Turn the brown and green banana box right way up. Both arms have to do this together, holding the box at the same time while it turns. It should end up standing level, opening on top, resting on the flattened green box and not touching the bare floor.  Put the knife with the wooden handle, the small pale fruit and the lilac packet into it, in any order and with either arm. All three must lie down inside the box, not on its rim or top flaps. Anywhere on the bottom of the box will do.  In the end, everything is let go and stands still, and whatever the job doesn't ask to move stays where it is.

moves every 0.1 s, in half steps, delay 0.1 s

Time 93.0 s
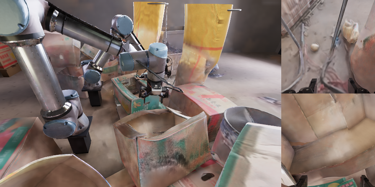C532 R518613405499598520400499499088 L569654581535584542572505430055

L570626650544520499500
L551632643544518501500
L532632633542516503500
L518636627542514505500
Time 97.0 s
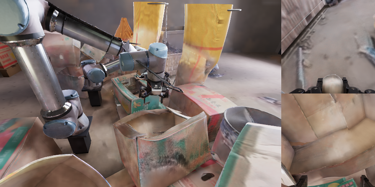C532 R518613405499598520400499499088 L586697625550562561560526424035

L500504500500500502490
L498504500500500502490
L498504498
L498504498
L498504498
L498504498
L498504498
L498504498
L497502496
L495498493
L489492489
L484484482
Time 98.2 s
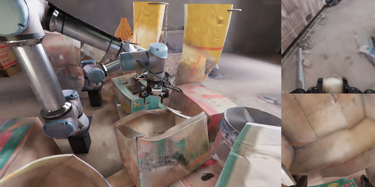C532 R518613405499598520400499499088 L585697625550562561560526424034

L481476477
L481470475502498502490
L479464475505496505490
L479464475507494509490
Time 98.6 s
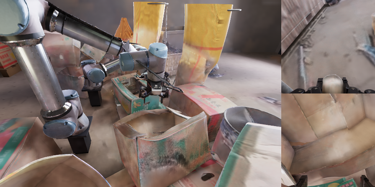C532 R518613405499598520400499499088 L583695622549563561560527425034

L477464475510492513490
L477464475512490516490
L482472480510492513490
L490478487507494509490
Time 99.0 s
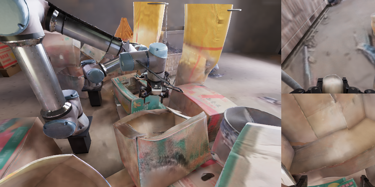C532 R518613405499598520400499499088 L580691619543562565561533428034

L495486491503498504490
L499490496
L500492498
L500494498
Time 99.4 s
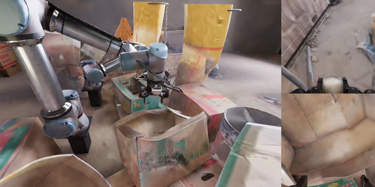C532 R518613405499598520400499499088 L579690618541562566561535429034

L500496498
hold
hold
hold
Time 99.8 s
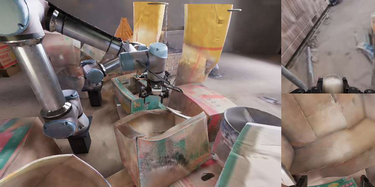C532 R518613405499598520400499499088 L579689618541562566561535429034

hold
L500494498
L503480490496498500490
L505458478492498499490
L503434462484496500490
L499406443476494499490
L490380420470492500490
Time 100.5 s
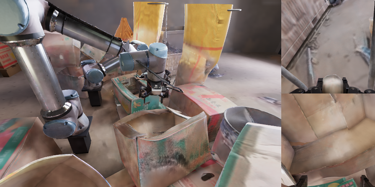C532 R518613405499598520400499499088 L580683615541565564562532428034

L476358398464490500490
L455342374458488501490
L430330352454484500490
L400326328449482502490
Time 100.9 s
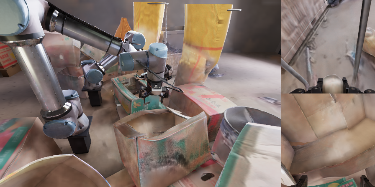C532 R518613405499598520400499499088 L577666603538574555565521427034

L414368362459484503490
L388370347459482505490
L360376333457480507490
L382404364465484506490
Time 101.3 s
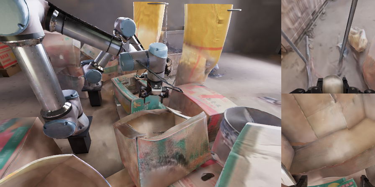C532 R518613405499598520400499499088 L565648584534584543570509429034

L348402342463480509490
L318408324458476511490
L348430358467480510490
L316434340464476512490
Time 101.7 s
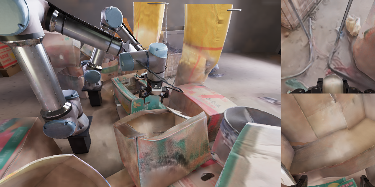C532 R518613405499598520400499499088 L546635565527591532575500434034

L290446327464472516490
L328460362470476512490
L301468348468474514490
L286480342468472516490
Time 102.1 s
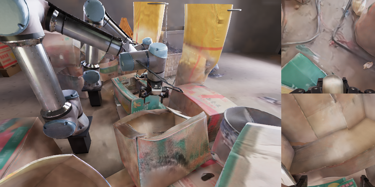C532 R518613405499598520400499499088 L524629547520596522582496443034

L326488376474478513490
L311498368474476517490
L305508369475474519490
L295516368475472519490
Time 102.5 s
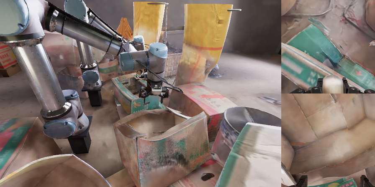C532 R518613405499598520400499499088 L502627530512599512587495452034

L298522372475472519490
L316526388480474518490
L348526409482480516490
L389522434486484512490
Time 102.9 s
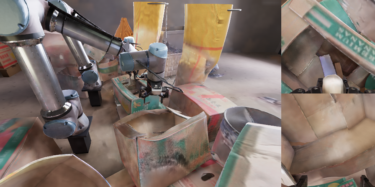C532 R518613405499598520400499499088 L478629516504600504593498462034

L429516457491490509490
L459510475495494505490
L479506487
L489504495
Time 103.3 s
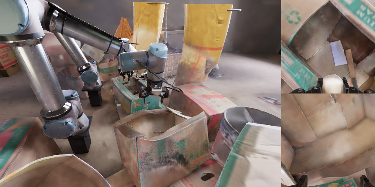C532 R518613405499598520400499499088 L470631511500600500594500466034

L494502497
L496502498
hold
hold
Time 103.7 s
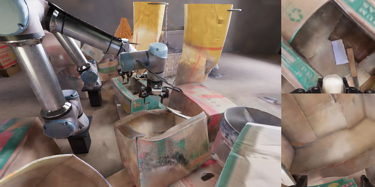C532 R518613405499598520400499499088 L469631511500600500594500466034

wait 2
L505506505
L514522514502496500490
L527548528504494502490
L537578545508488503490
L543608560511484505490
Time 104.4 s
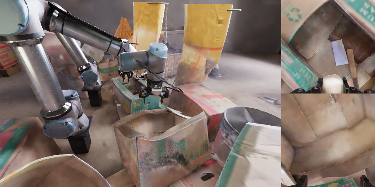C532 R518613405499598520400499499088 L471635512499600501595501468034

L544634570513480506490
L537654575515478506490
L525668576517476506490
L509670572517476506490
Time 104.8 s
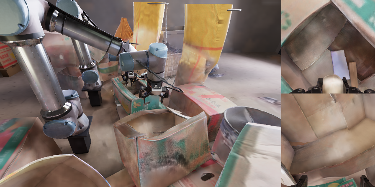C532 R518613405499598520400499499088 L476651520496600506597505476034

L494664564517478506490
L483648554515480506490
L477622541513482506490
L478590530509486505490
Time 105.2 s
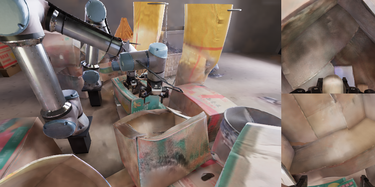C532 R518613405499598520400499499088 L476671528493599512599509485034

L483558520508492503490
L490534513504496502490
L495518507
L497508506
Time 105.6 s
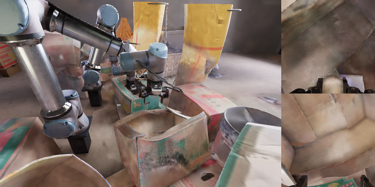C532 R518613405499598520400499499088 L474677530491599515599511489034

L500504504
hold
hold
hold
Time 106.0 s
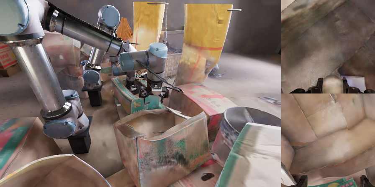C532 R518613405499598520400499499088 L474678530491598515599511489034

hold
L502498500500500498520
L502496500500500498520
L502496500500500498520
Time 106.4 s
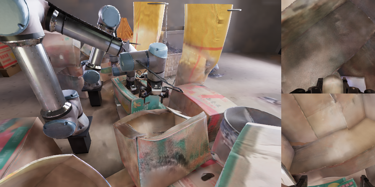C532 R518613405499598520400499499088 L474678530491598515599511489034

L500496498500498500520
L500498498500500500509
hold
hold
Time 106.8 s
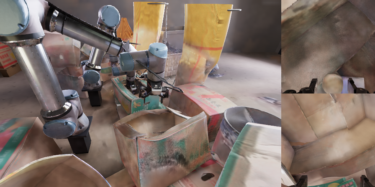C532 R518613405499598520400499499088 L474678530491598515599510489054

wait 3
L502494500
L506480497498500500500
L511460489496502498500
L516434482494506497500
L518408472491508495500
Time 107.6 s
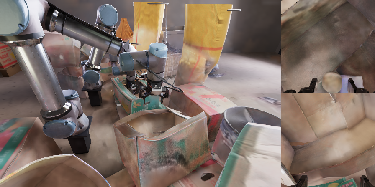C532 R518613405499598520400499499088 L475675529492599514599510489054

L515382464489510495500
L508362455487512494500
L499348445487514494500
L486340438487514494500
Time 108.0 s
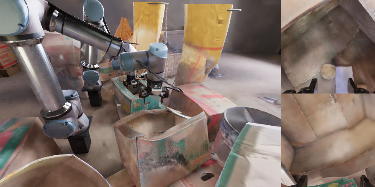C532 R518613405499598520400499499088 L477660525494599510598507484054

L470338432487514492500
L457344428487514492500
L448358429487514492500
L444376435489512495500
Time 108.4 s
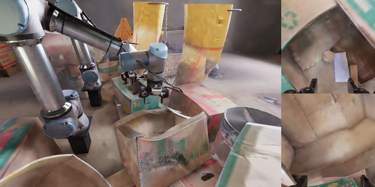C532 R518613405499598520400499499088 L473641517498600504597503478054

L448400445491510495500
L457428458492508497500
L471454472494506497500
L484474484
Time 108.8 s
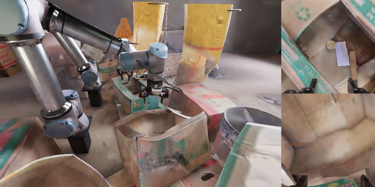C532 R518613405499598520400499499088 L467630510500600501597500474054

L491486493
L496494498
hold
hold
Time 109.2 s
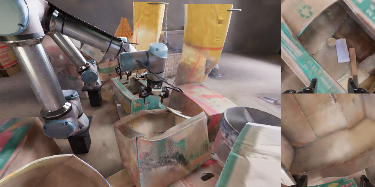C532 R518613405499598520400499499088 L466628509500600500596500473054

hold
hold
hold
hold
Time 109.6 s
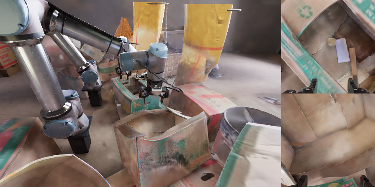C532 R518613405499598520400499499088 L466628510500600500596500473054

hold
hold
hold
hold
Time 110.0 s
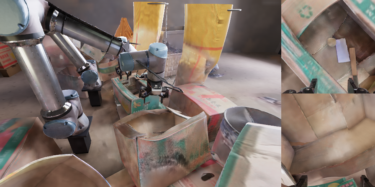C532 R518613405499598520400499499088 L466628510500600500596500473054

hold
hold
hold
hold
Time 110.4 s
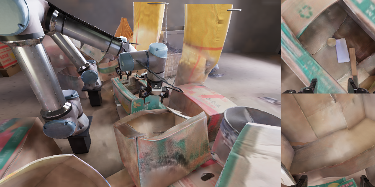C532 R518613405499598520400499499088 L466628510500600500596500473054

done
